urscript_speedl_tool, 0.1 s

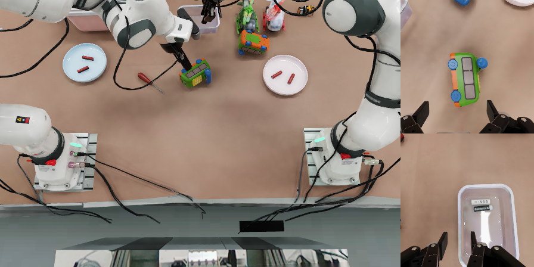R 6 914 767, -30 95 -2, -4 1 100, 40. L -75 895 551, 24 97 2, 50 -11 -86, 89. Camera 1030, -1 96 28, 100 1 0

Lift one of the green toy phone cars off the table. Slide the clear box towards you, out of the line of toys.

speedl(in_tool([0.000, 0.000, 0.000, 0.00, 0.00, 0.00]), a=5) # right
rq_move(139) # right
speedl(in_tool([0.003, -0.004, 0.000, 0.00, 0.00, 0.00]), a=5) # left
rq_move(0) # left
